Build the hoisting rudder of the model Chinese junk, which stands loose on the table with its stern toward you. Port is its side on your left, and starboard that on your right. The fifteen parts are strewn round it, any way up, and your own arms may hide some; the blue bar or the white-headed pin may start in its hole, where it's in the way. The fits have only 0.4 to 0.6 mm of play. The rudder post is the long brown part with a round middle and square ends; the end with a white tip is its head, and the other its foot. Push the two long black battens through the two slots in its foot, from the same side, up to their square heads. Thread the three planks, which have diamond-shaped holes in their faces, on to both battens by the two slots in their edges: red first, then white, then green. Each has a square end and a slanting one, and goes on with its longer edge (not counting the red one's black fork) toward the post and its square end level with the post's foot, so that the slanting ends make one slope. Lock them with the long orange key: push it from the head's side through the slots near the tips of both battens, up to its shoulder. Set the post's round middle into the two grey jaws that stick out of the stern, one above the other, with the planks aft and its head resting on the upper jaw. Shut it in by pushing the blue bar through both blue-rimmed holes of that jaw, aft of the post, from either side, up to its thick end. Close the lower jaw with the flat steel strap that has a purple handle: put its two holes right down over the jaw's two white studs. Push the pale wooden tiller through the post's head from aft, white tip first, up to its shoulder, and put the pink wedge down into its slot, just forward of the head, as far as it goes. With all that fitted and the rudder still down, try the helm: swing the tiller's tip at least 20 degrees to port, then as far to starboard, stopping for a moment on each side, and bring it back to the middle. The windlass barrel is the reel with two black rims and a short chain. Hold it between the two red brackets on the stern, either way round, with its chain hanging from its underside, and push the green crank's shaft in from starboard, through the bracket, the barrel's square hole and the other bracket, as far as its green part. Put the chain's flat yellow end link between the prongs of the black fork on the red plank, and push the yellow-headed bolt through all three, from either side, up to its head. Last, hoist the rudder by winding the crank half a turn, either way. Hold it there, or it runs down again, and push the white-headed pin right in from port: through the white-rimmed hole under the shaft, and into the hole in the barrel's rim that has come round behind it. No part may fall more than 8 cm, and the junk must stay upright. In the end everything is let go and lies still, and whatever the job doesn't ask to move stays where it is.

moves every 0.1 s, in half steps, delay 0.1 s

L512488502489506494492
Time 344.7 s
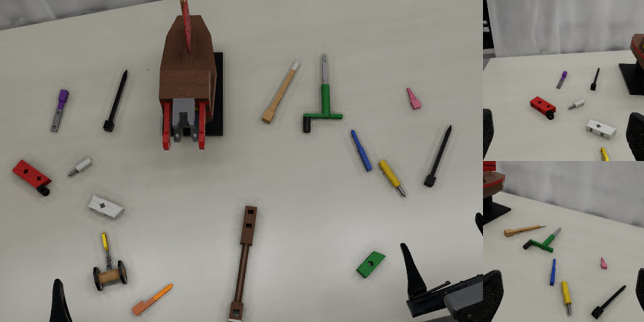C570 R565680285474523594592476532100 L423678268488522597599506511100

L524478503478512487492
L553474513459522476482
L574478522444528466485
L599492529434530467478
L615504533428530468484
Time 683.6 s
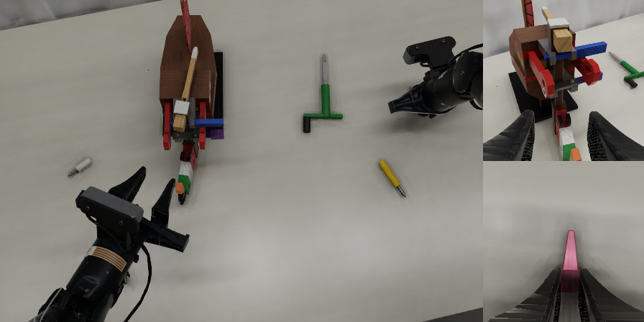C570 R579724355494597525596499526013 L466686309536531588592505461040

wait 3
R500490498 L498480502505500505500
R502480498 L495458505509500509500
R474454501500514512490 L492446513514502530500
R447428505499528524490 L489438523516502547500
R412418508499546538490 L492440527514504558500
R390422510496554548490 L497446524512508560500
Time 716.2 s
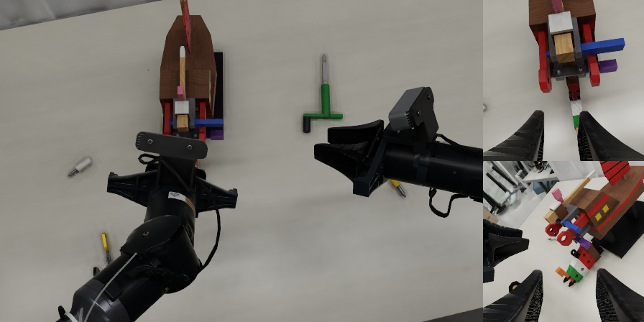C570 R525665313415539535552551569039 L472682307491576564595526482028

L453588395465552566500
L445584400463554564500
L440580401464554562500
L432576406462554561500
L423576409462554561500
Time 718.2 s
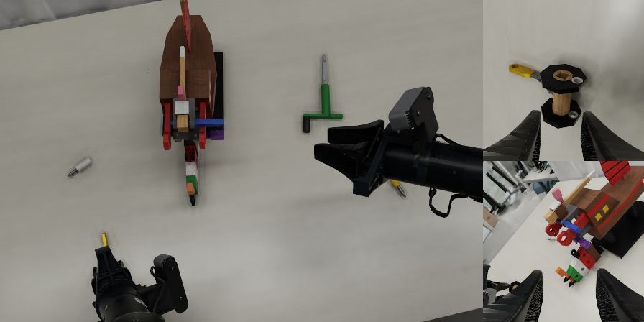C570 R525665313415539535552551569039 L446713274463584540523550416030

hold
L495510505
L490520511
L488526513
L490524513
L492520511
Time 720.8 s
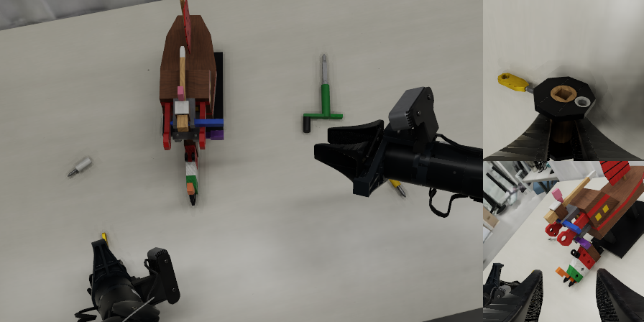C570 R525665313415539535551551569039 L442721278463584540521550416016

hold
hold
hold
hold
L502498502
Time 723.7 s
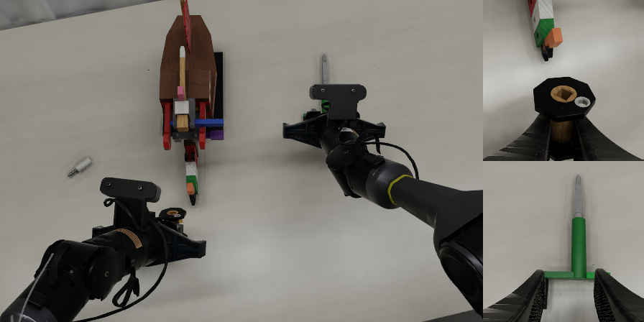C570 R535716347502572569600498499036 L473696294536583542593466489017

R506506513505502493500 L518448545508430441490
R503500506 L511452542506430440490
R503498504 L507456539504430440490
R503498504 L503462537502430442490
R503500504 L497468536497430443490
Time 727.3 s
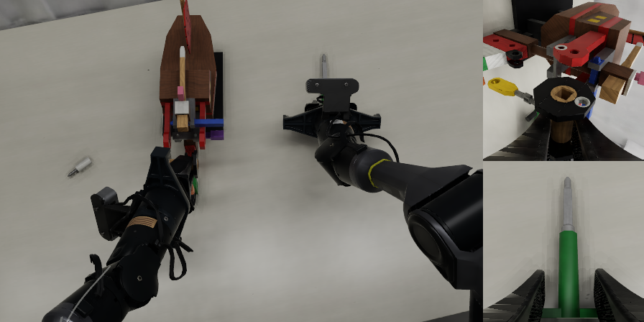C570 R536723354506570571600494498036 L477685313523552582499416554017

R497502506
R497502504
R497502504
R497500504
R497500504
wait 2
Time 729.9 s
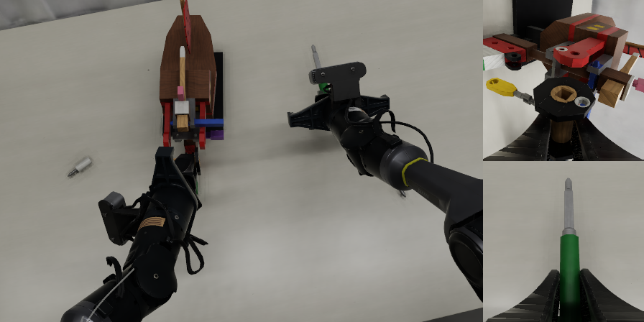C570 R533705351483570570596497527015 L477685314514552584493416553017

R450376439518426498490 L496502499
R447382430520426499490
R446386424522426499490
R452398409514422498490
R459408396509418493490
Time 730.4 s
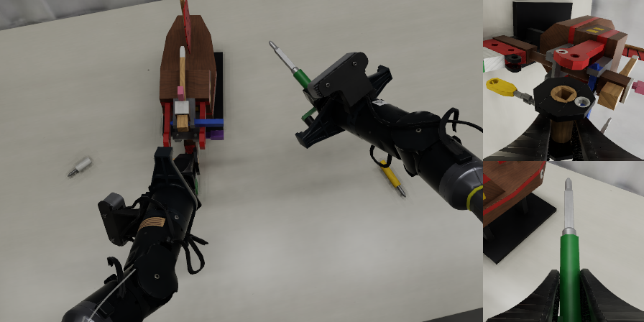C570 R523681339448561560571491570015 L477685314514552584493416553017

R483442389499416480490
R505468388492416471490
R513518421484418472490
R513556451479420477490
R483574488483438490490
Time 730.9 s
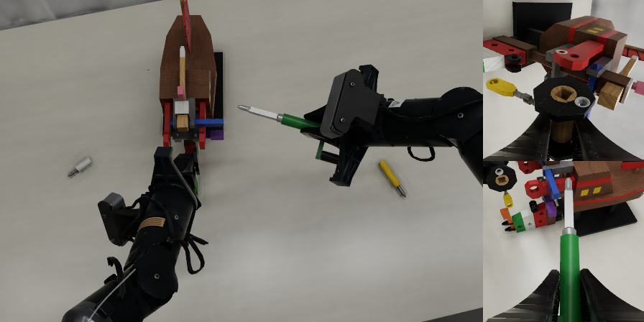C570 R522676321433572518517491598015 L477685314514552584492416553017

R460580509488456500490
R452558516493476505490
R450534513497488506490
R463510503499494506490
R477500503
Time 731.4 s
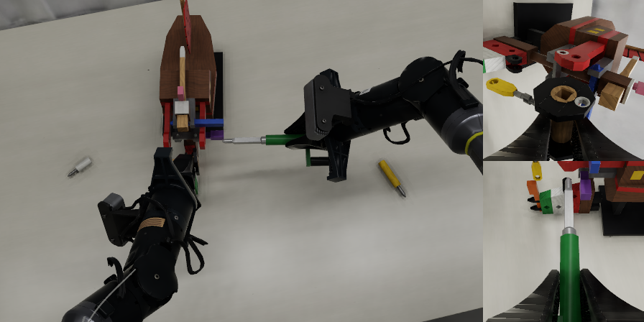C570 R515689323431573501498497600015 L477685314514552584493416553017

R488496502
R494496503
R496496503
R494496503
R496498503
hold
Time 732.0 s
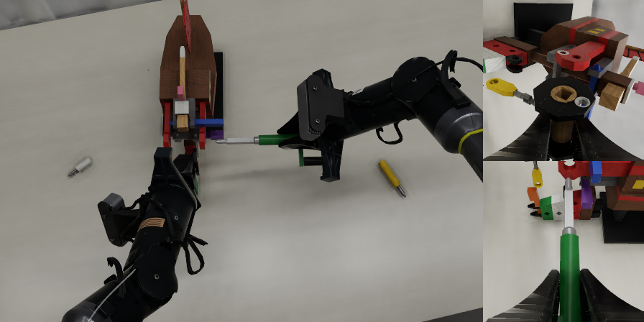C570 R514688324430572501498497600015 L477685314514552584493416553017

hold
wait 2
L500504502
L499508504
L501512506498500500490
L501516506
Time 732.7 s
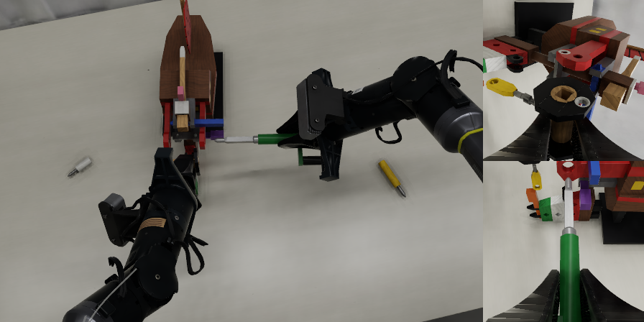C570 R514689324430572501498497600015 L477686314514552584492416554017

L499514508496500499490
L501512510
L503508508
L505504505
L508500503
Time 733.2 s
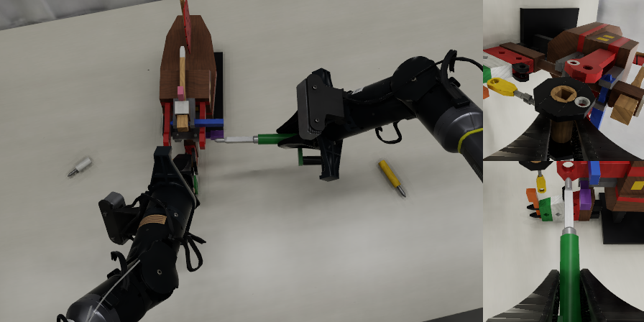C570 R514689324430572501498497600015 L476689315513554583492417555017

L508498503
L508498501
L508498501
L506498503
L506496503
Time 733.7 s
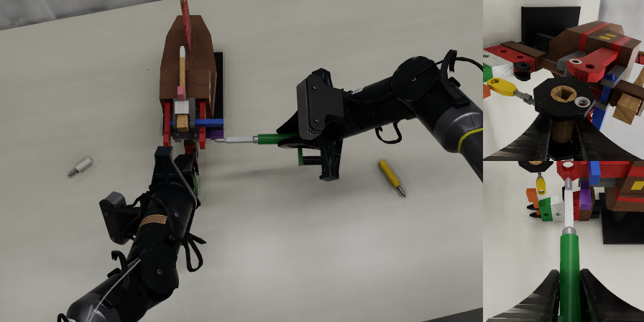C570 R514689324430572501498497600015 L477689315514554583492417555017

L504496503
hold
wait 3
L500500502
L499498504
L499500506
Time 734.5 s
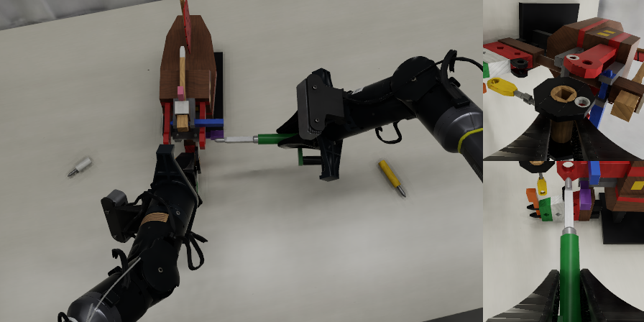C570 R514689324430572501498497600015 L477689316514554583493417555017

L499502506
L501504504
L504502503
L504500503502502500490
L504498503
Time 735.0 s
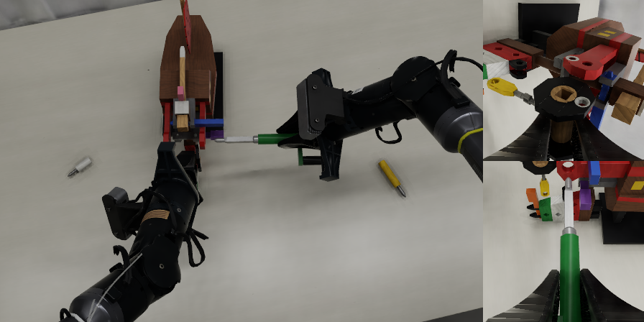C570 R514689324430572501498497600015 L477689316514554583493417555017

L503498504502504500490
L501500504500508500490
L501500506500510500490
L501500504500510500490
L499500504500510500490
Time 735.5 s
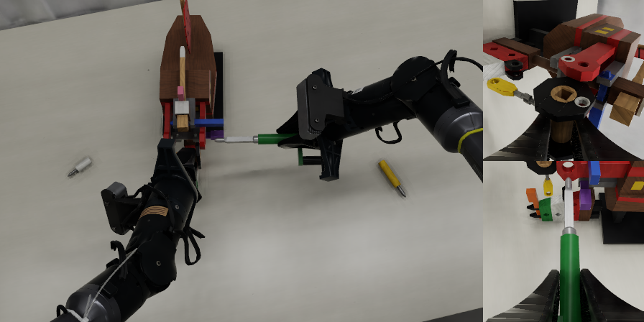C570 R514689324430572501498497600015 L477689318517554583496417555017

L500500502500510500490
L500500502500510498490
L500500502500508498490
L500502500500506500490
L498500502
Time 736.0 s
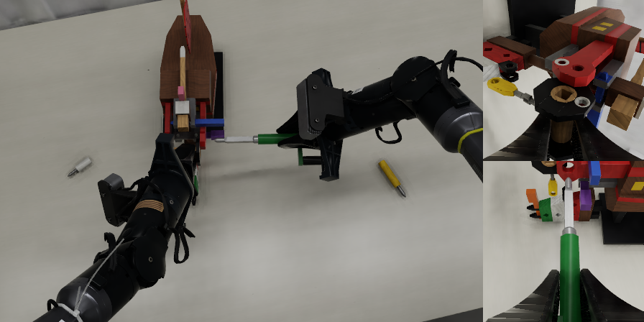C570 R514689324430572501498497600015 L477689319523553582499416555017

L497500506
L499500508500502500490
L498500512
L498498514
L498498516
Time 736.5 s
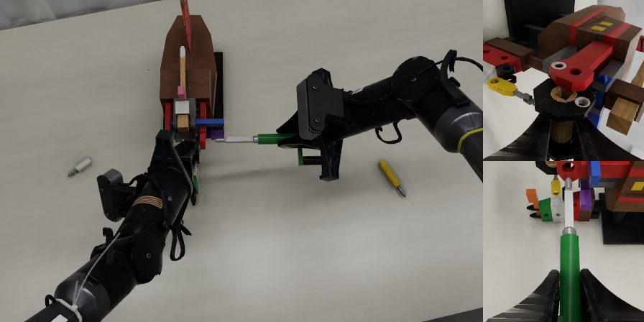C570 R514689324430572501498497600015 L477689321523554581500417555017

L500498516
L500498516
L500496516
L498498512
L499498506
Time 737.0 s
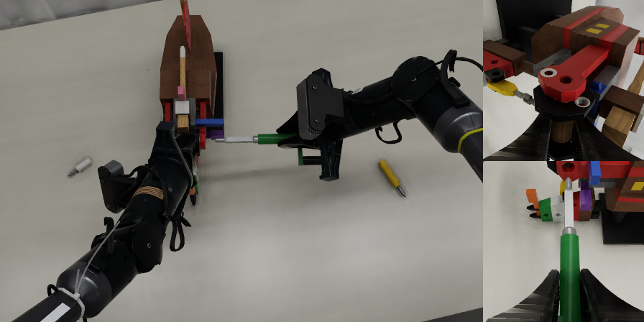C570 R514689324430572501498497600015 L477689324523554581500417555017

hold
hold
hold
hold
R494498499
R488498500498500498490
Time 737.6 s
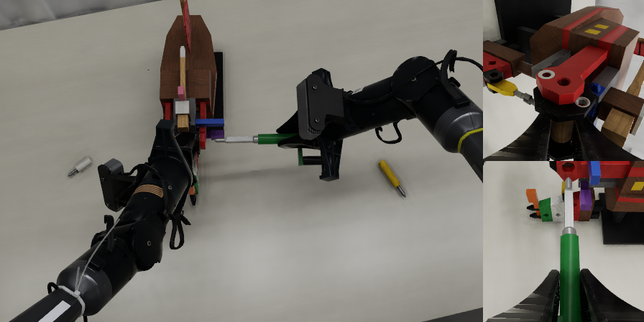C570 R514688324430572501498497600015 L477689324524554581500417555017

R490498501
R490500501
R492502499
R496504499
R500504500
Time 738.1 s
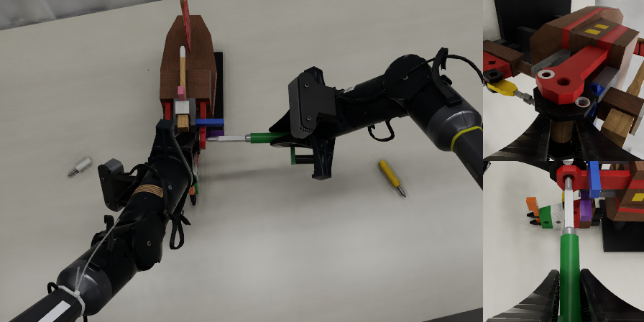C570 R511688324430571500498497600015 L477689324524554581500417555017

R502504500
R504504501
R502504500
hold
hold
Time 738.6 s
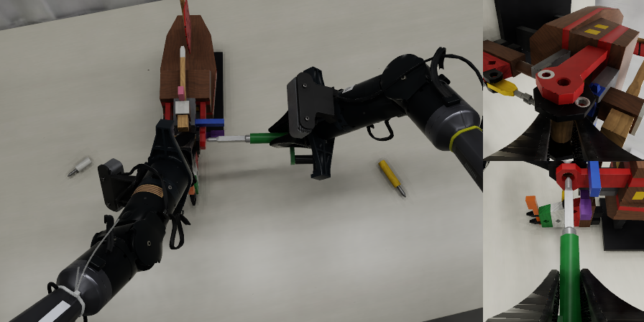C570 R511688324431572500498497600015 L477689324524554581500417555017

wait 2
R498500500
R496500499
R494500499
R494500499498500502490
R492500499
R492500499
R490498499
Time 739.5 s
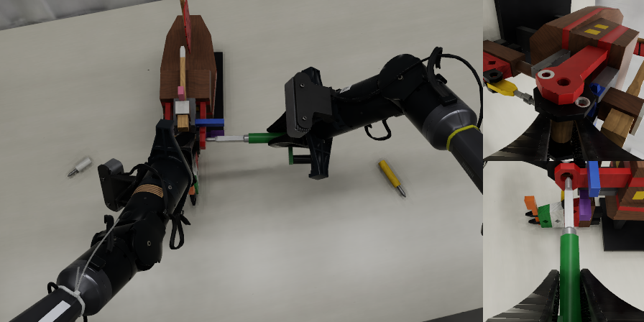C570 R510689324431572500498498600015 L477689324524554581500417555017

R486496498
R484498498
R482498498
R484498500
R488498500
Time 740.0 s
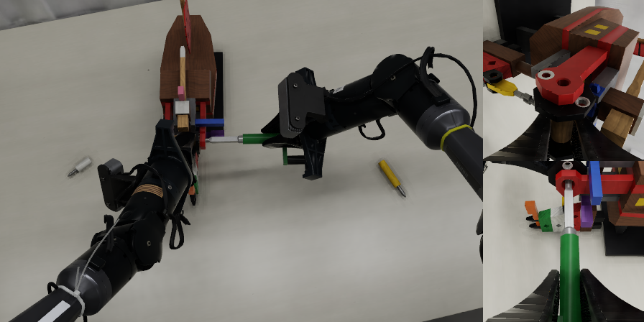C570 R508688324431572500498498600015 L477689324523554581500417555017

R494500499
R494500499
R494500499
R494500501
R494500499
R500500500
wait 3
R496500499
R492500499
R494500499
R494500497
R494500497
R494500497
R494500497
R494500497
R496500497
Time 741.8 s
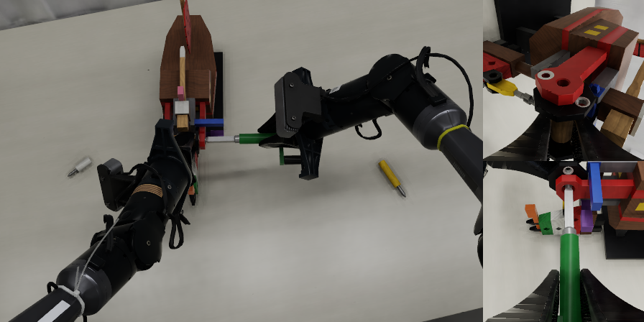C570 R506688324430572500498498600015 L477689324523554581500417555017

R504500501
R508500501
R506500501
R506500501
R506500501
R506500501
R504500501
hold
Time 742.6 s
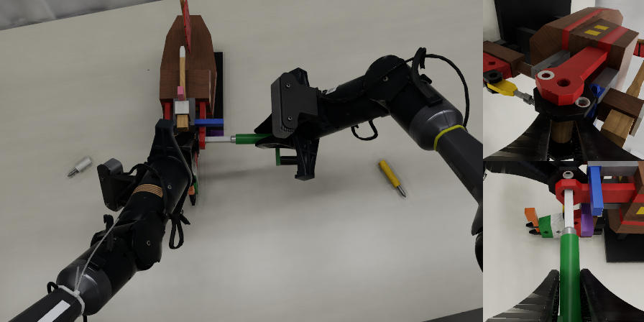C570 R505688324430572500498499600015 L477689324523554581500417555017

hold
R496500497500502498490
R490498499
R488498498
R484498500
R480498501
R478498501
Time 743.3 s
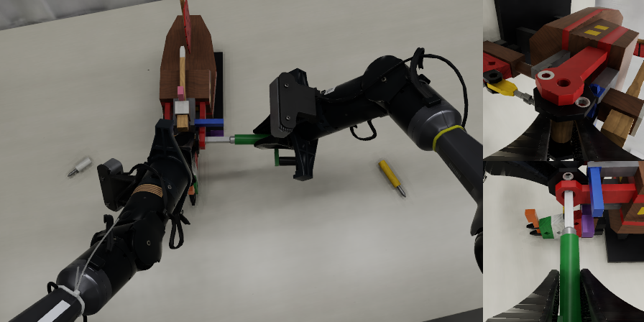C570 R504688323431572500499499600015 L477689324523554581500417555017

R477498503
R483500504
R488500502
R492500503
R494500503
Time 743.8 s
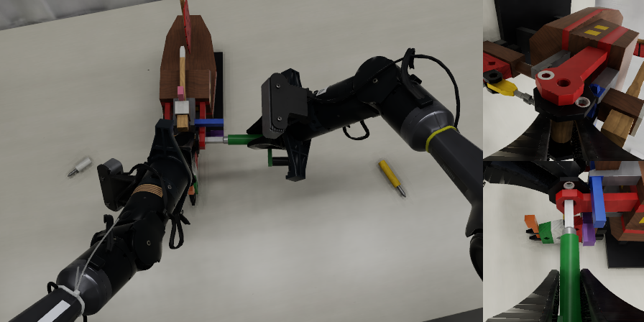C570 R502688323431572500499499600015 L477689324523554581500417555017

R494500503
R494500503
R494500503
R496500501
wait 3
L500500500500500500514
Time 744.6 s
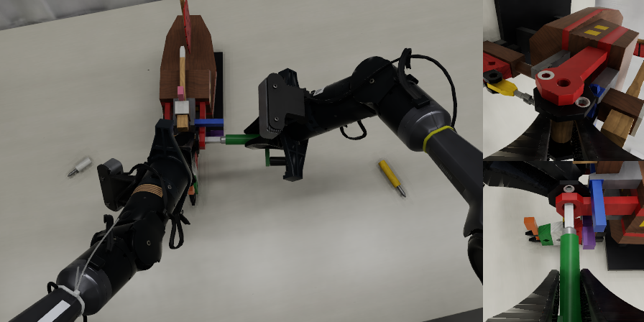C570 R502688323431572500499499600015 L477689324523554581500417555017

L500500500500500500506
hold
hold
hold
hold
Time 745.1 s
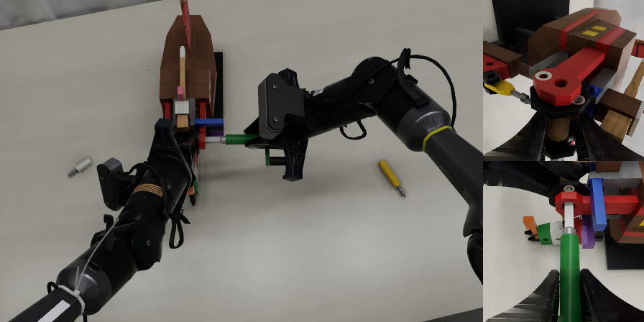C570 R502688324431572500499498600015 L477689324523553582500416555022

hold
R498500500 L497496490
R496500501 L495490479
R490500501 L484486455492502497500
R486500498 L474484436486504496500
R484500498 L461514426464498479491
R484498500500502500490 L453542427446494463491
R484498500 L457556442436484447492
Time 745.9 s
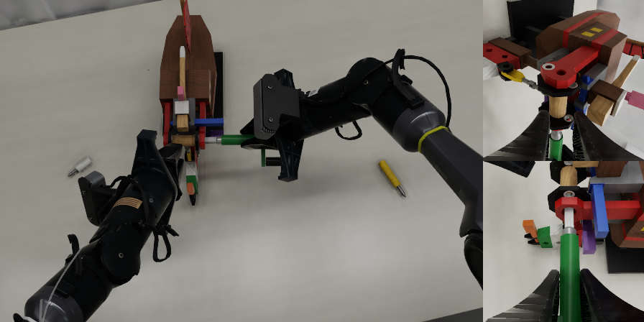C570 R499689323431573501499498600015 L470686315527560575491424564014

R486498500 L470556454435478443495
R488498498 L480546471435472439500
R490498501 L484540482438470437500
R494496501 L488530496442470436500
R496498499 L493522505444468432500
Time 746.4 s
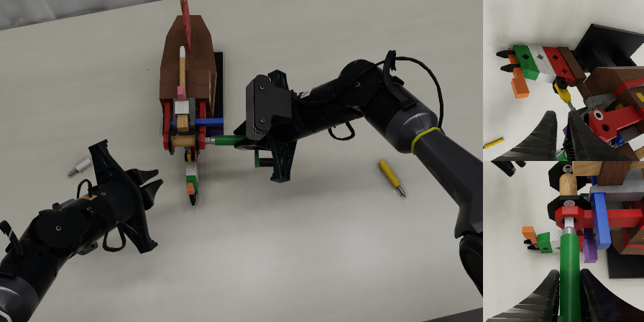C570 R497689323431573501500499600015 L464694310542573555453465581009

L498508518449468429491
L501500526451468425491
L503490539454470421500
L502484549456472418500
L507480553462478422500
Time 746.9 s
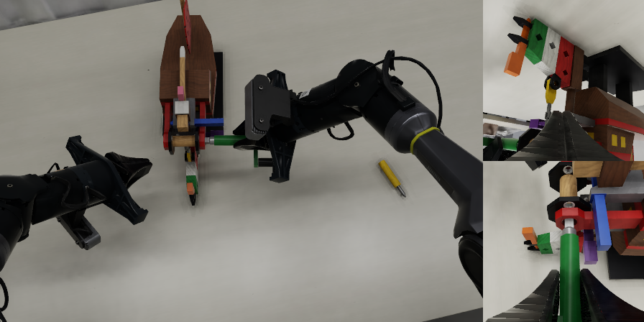C570 R497689323431573501500498600015 L461694317563563545431519570000

L513478556468484425500
L520482547476492440500
L523486539482496451500
L519490521488498468500
L513492508493498479500
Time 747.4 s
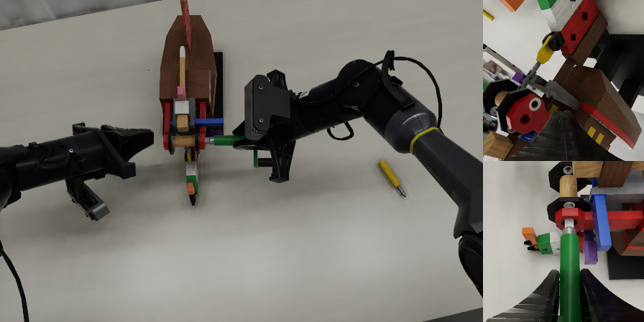C570 R497689323431573501500498600015 L463692327579545543438552559000

L508492501494500485500
L506494499495500489500
L506494499495500489500
L506496499495500489500
L504496499497500492500
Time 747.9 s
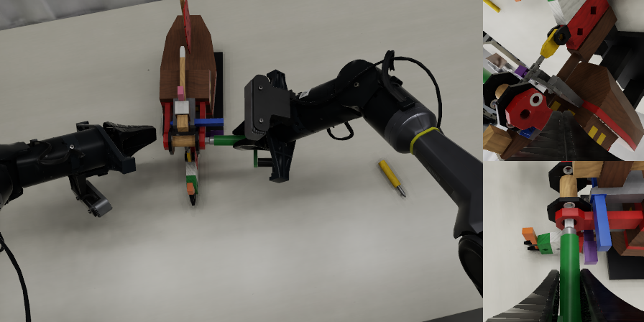C570 R497689323431573501500498600015 L464691327580542542441555559000

hold
hold
hold
hold
hold
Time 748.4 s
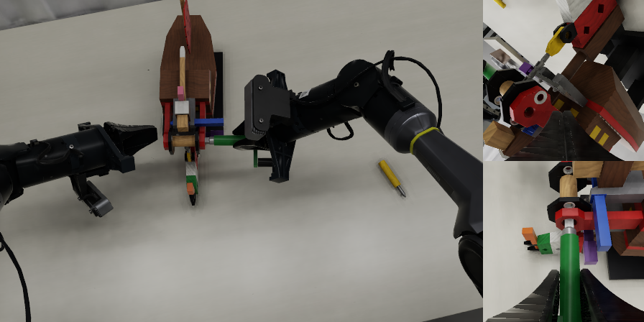C570 R497689323431573501500498600015 L464691327581541542442557558000

L506500501
L512500502
L512500502
L516502500
L518504500
L516504500
L512506500
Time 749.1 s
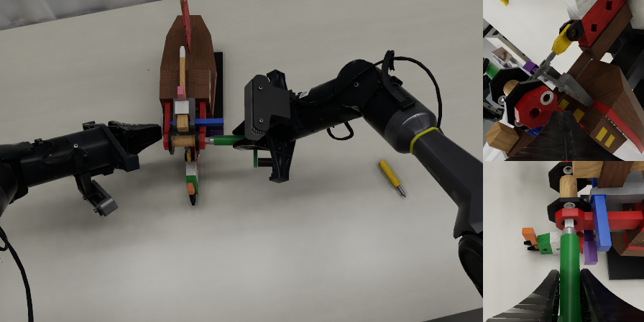C570 R497689323431573501500498600015 L467690328582539542443558558000

L508506501
L504506499
L504506499
L502506498
L502506498
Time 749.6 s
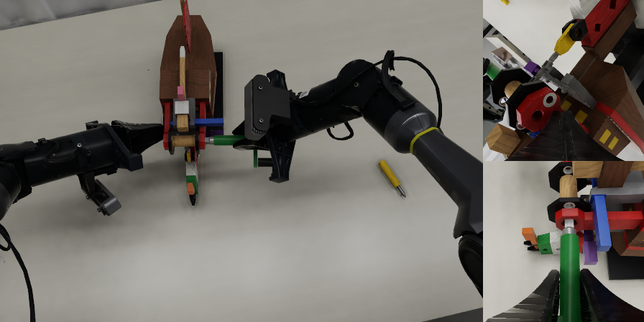C570 R497689323431573501500498600015 L468690328582540542442557558000

L502506498
L502504498
hold
hold
hold
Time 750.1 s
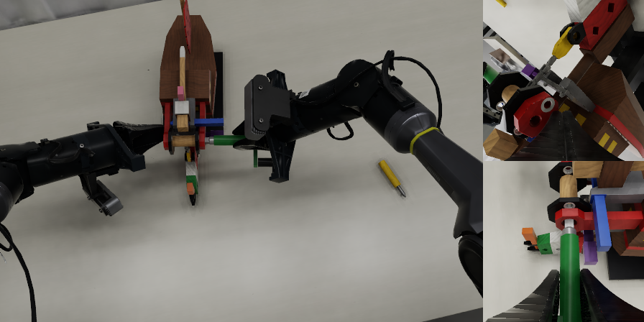C570 R497688323431573501500498600015 L468691328581541542441557558000

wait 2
R496498499
R492498499498502502490
R492498501498500500490
R492500501
R494500503498498500490
R497498504498496498490
R498502502498498500490
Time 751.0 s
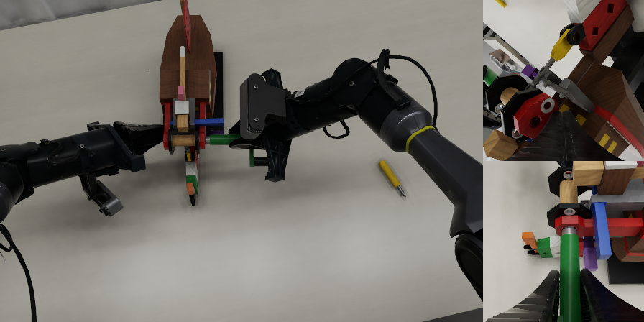C570 R495688323431573500498498600015 L468691328581541542441557558000

R498504498497502504490
R499504496499504504490
R497504494497506504490
R499500494498506500490
R501496496499506494490
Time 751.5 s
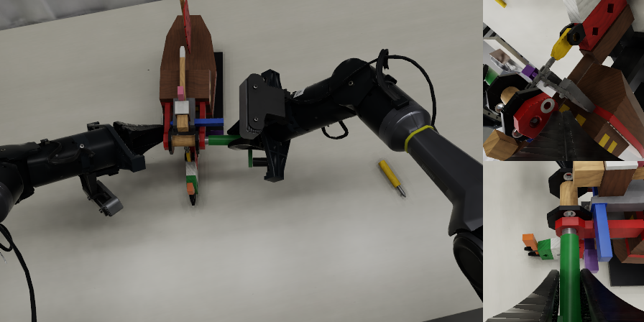C570 R495688323430572500499499600015 L468691328581541542441557558000

R500496498499504494490
R500496500499502494490
R500498500498498498490
R500502502498498502490
R500502500499502506490
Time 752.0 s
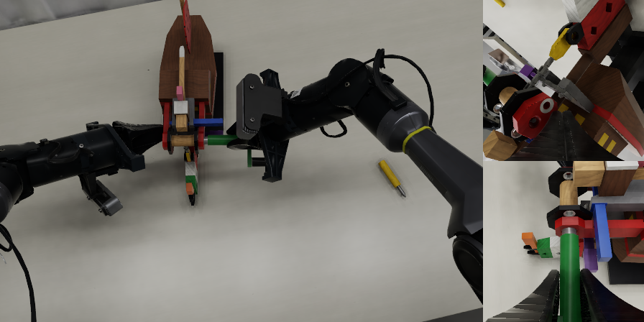C570 R495688323432574501500499600015 L468691328581541542441557558000

R499504496499504506490
R497502494499506504490
R499498494498508500490
R501496496499504496490
R500496498497504494490
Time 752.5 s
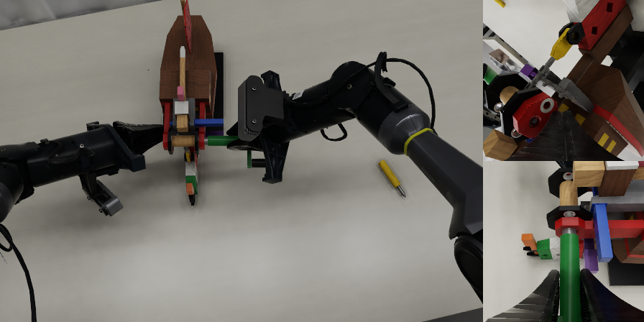C570 R495689323431573502501498600015 L468691328581541542441557558000

R498498498496502497490
R498498500498502502490
R498500502497500504490
R496500501
R492498501
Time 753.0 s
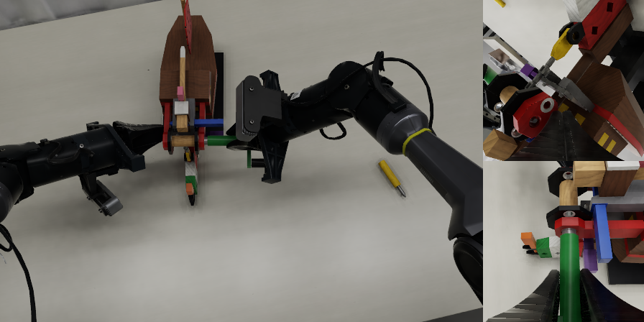C570 R494689323432573502500498600014 L468691328581541542441557558000

R492498503497498504490
R494500501
hold
hold
hold
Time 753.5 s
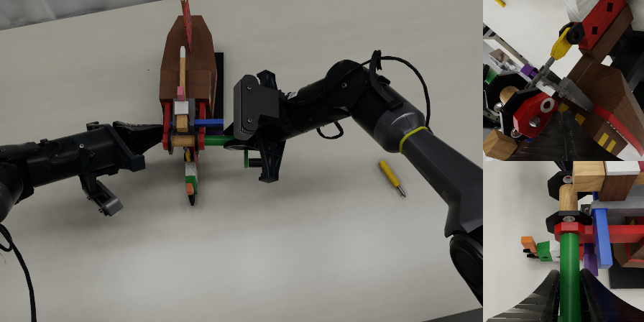C570 R494689323431573501500499600014 L468691328581541542441557558000

hold
R500498500498500502514
R500498500500500502507
hold
R504504499
R504506499
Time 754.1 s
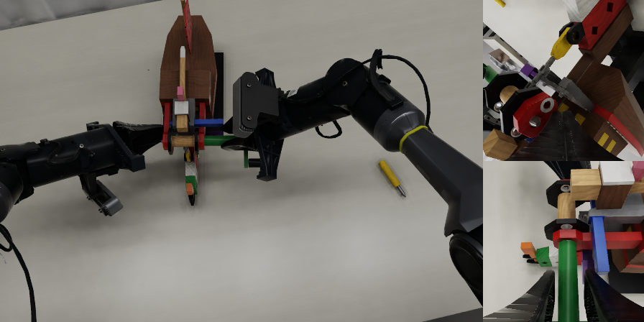C570 R493687323430571501500499600021 L468691328581541542441557558000

R504506499
R504506499
R504506499
R504506499
R502506498
R502504498
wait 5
R508492501 L488500500
R516486500 L476498499
